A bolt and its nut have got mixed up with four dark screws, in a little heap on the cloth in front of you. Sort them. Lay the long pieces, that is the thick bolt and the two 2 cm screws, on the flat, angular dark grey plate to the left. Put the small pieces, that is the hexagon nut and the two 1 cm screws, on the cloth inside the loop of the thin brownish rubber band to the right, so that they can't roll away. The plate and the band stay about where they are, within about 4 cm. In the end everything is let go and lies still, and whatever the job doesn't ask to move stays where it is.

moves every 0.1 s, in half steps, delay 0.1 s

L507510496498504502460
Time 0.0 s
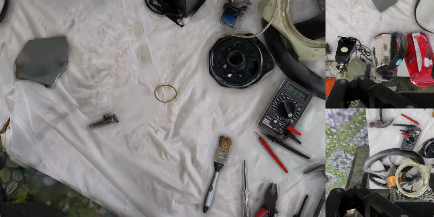C578 R579627244520590540411500546088e500579118 L429625322521588542410500544088e374580182

L514520491497506503460
L531544483495514507460
L546562475492520510460
L552564474492522510470
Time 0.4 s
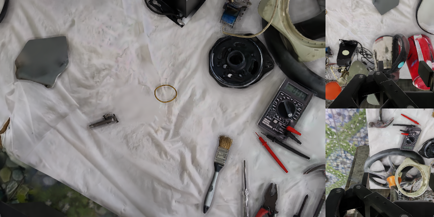C578 R579627244520590540411500546088e500579118 L431629320521589540411500546051e373579182

L556568475492524510479
L558570477492526510495
L560574476492526512500
L550558485494520510500
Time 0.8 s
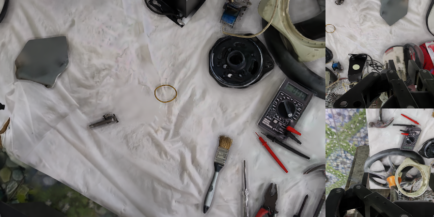C578 R579627244520590540411500546088e500579118 L439640314520592533418497557026e371577186

L549558483494520510500
L551562482494522508500
L558570477492526510500
L549558481493522506500
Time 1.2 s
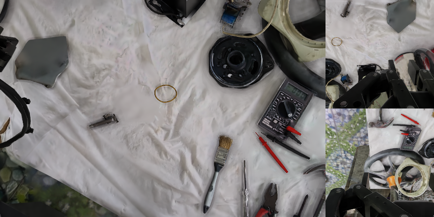C578 R579627244520590540411500546088e500579118 L445649311518594528424495564026e371573192

L553560480492522508500
L555564480492522508500
L562572474490524508500
L551558480491520506500
